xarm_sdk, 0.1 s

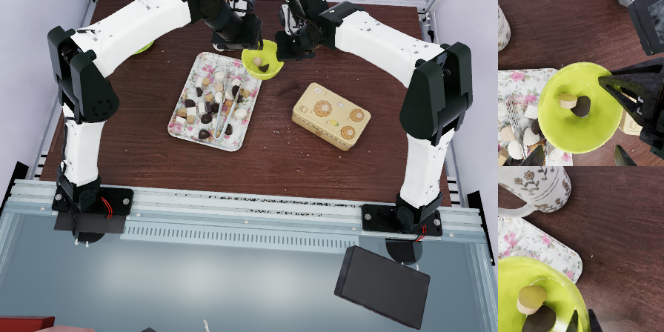R 412 -64 117, 37 38 -85, 33 -91 -26, 8. L 374 18 186, 29 -42 -86, -26 -90 35, 58. Camera -157 -6 780, 34 1 -94, 6 -100 1
right.set_servo_cartesian([412.5, -64.4, 117.5, -163.0, -27.5, 11.8])
right.set_gripper_position(73)
left.set_servo_cartesian([374.2, 17.8, 186.0, 157.8, -21.7, -7.7])
left.set_gripper_position(521)

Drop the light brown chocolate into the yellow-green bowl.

right.set_servo_cartesian([423.5, -75.2, 114.5, -163.0, -27.5, 7.4])
right.set_gripper_position(20)
left.set_servo_cartesian([365.1, 61.5, 193.6, 158.0, -23.7, -8.6])
left.set_gripper_position(667)
